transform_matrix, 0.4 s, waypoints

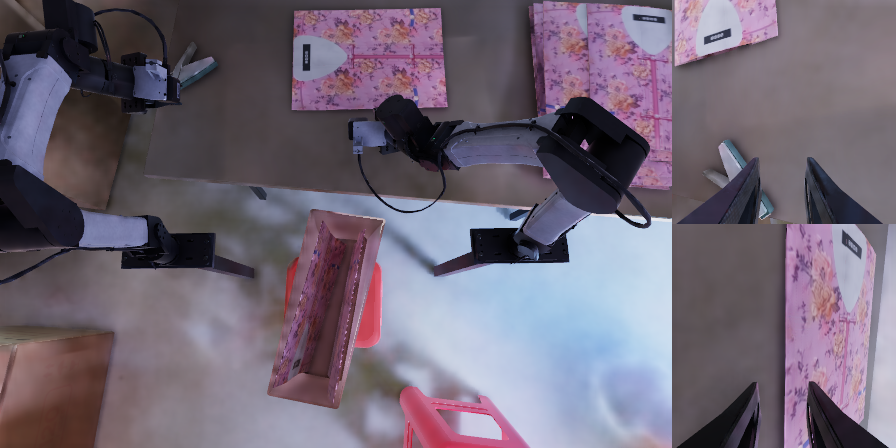R 294 -88 53, 66 35 -66, 70 4 72, 33. L 293 329 179, 24 -53 -81, -94 9 -34, 31. Camera -119 -8 849, 20 2 -98, -1 -100 -3
right matrix: -0.279 0.696 0.662 0.294 0.936 0.041 0.351 -0.088 0.217 0.717 -0.663 0.053; gripper: 0.033
left matrix: -0.251 -0.937 0.244 0.293 -0.845 0.088 -0.528 0.329 0.473 -0.339 -0.813 0.179; gripper: 0.031

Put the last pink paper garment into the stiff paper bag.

right matrix: -0.260 0.648 0.716 0.305 0.938 -0.007 0.347 -0.080 0.230 0.761 -0.606 0.065
left matrix: -0.268 -0.928 0.258 0.294 -0.830 0.087 -0.551 0.327 0.489 -0.362 -0.794 0.185; gripper: 0.032
